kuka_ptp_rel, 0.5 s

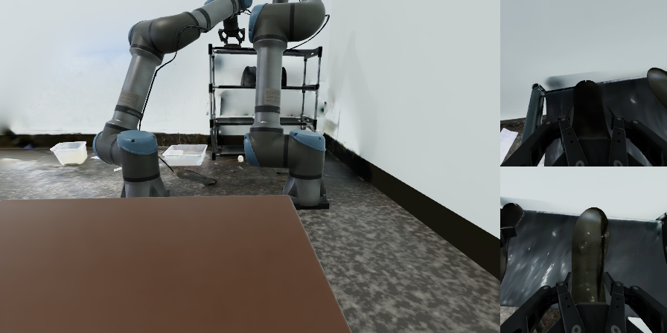R joints 78 -76 44 -81 -82 -17, 659 -242 588, 43 5 -90, 11 -99 0, 66. L joints 52 -64 37 -99 -70 -23, 743 -25 594, 66 -9 -74, -15 -99 -1, 64. Camera -869 -54 392, 96 -4 -29, -4 -100 0

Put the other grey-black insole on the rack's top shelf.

R: PTP_REL {A1 0.01, A2 -0.28, A3 0.53, A4 -0.30, A5 -0.02, A6 0.01}
R: GRIP(83.2)
L: PTP_REL {A1 0.02, A2 -0.06, A3 0.19, A4 -0.09, A5 -0.01, A6 0.03}
L: GRIP(83.4)
